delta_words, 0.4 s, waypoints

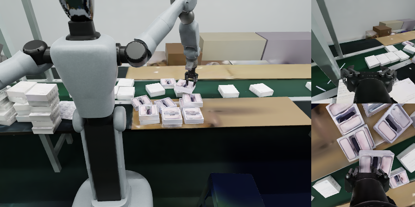R 259 720 1300, 9 97 22, -91 -1 41, 42. L -775 531 1175, 29 58 76, 93 1 -36, 102. Camera 842, 0 56 83, 100 0 0

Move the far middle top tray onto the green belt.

R right 41 up 1 away 27 cw 17 close 42
